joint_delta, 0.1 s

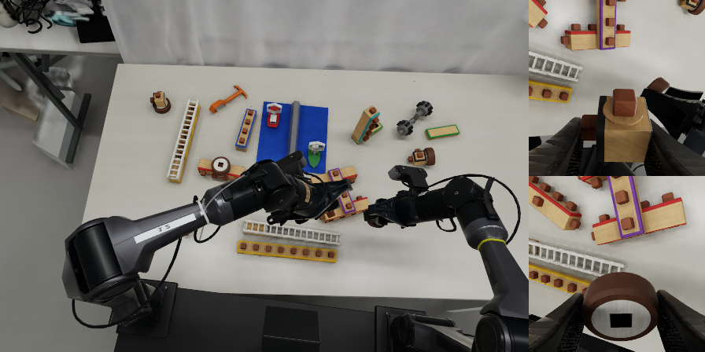R joints -1 80 -46 29 61 -24, 235 -211 158, 8 42 -90, 17 -90 -40, 51. L joints -56 94 -79 -11 48 -73, 212 -73 242, 18 -51 -84, 32 -78 54, 42. Camera -38 35 950, 39 3 -92, 11 -99 2

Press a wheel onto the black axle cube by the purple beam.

R497441519586511464460 L539472520447481490458
